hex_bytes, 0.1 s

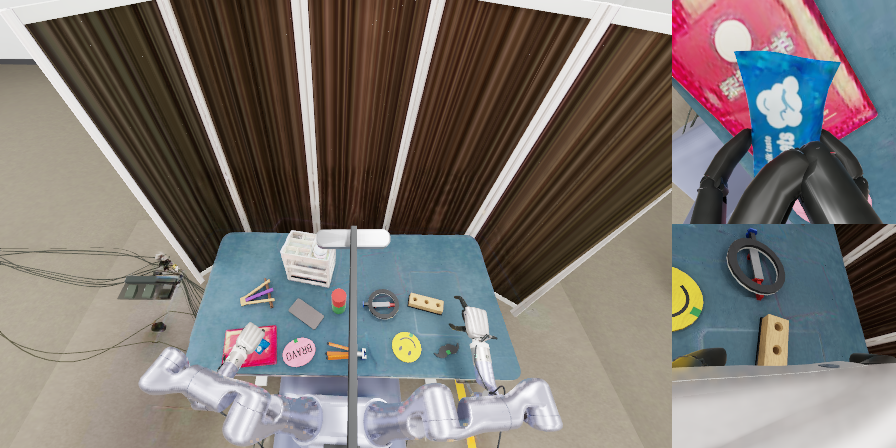R 452 1067 407, -53 64 56, 18 -56 81, 96, tips -20 76 136, -31 154 143, -31 74 86, -43 74 67, -58 71 57. L -336 1209 340, 0 100 0, 52 0 86, 50, tips 23 90 125, 45 128 145, 34 77 77, 47 83 63, 62 81 51. Camera 1289, 0 79 62, 100 0 0

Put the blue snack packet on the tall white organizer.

80080080080080080000080080080080080080080080080080080080080080080082E9237197FE8267C7FED800800800800800800800800800800800800800800800
